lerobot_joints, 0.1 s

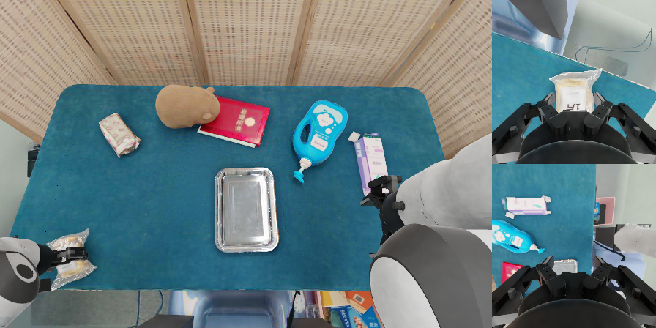R joints 0 -40 1 -153 1 112 46, 327 -242 307, -2 0 -100, -100 0 2, 85. L joints 2 4 36 -166 -12 169 165, 254 476 39, -1 0 -100, -34 94 0, 85. Camera 263 -15 760, 38 1 -93, 3 -100 0
{"right_j1.pos": 0.1, "right_j2.pos": -40.4, "right_j3.pos": 0.9, "right_j4.pos": -153.5, "right_j5.pos": 0.6, "right_j6.pos": 111.9, "right_j7.pos": 45.6, "right_grip.pos": 100, "left_j1.pos": 2.0, "left_j2.pos": 4.3, "left_j3.pos": 36.1, "left_j4.pos": -165.8, "left_j5.pos": -12.0, "left_j6.pos": 168.7, "left_j7.pos": 165.1, "left_grip.pos": 100}

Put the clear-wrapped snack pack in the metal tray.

{"right_j1.pos": 0.1, "right_j2.pos": -40.4, "right_j3.pos": 0.9, "right_j4.pos": -153.5, "right_j5.pos": 0.6, "right_j6.pos": 111.9, "right_j7.pos": 45.6, "right_grip.pos": 100, "left_j1.pos": 24.1, "left_j2.pos": 7.7, "left_j3.pos": 14.1, "left_j4.pos": -165.1, "left_j5.pos": -12.3, "left_j6.pos": 172.0, "left_j7.pos": 165.8, "left_grip.pos": 100}
